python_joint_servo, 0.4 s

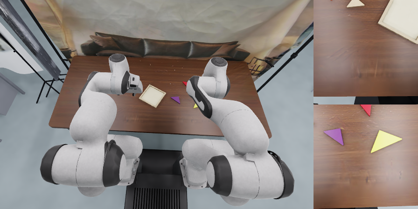R joints -1 -39 0 -159 -1 121 46, 330 -226 310, 2 -1 -100, -1 -100 1, 78. L joints -1 -37 1 -159 0 120 46, 322 221 295, -4 0 -100, -1 -100 0, 78. Camera -190 37 1125, 48 0 -88, 4 -100 2
right.servo_j([-0.015, -0.679, 0.007, -2.772, -0.012, 2.107, 0.801])
right.gripper.move(0.078)
left.servo_j([-0.019, -0.653, 0.009, -2.782, -0.002, 2.090, 0.794])
left.gripper.move(0.078)

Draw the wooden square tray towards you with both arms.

right.servo_j([-0.006, -0.485, 0.016, -2.646, -0.004, 2.195, 0.809])
left.servo_j([-0.022, -0.491, 0.000, -2.672, -0.005, 2.193, 0.780])
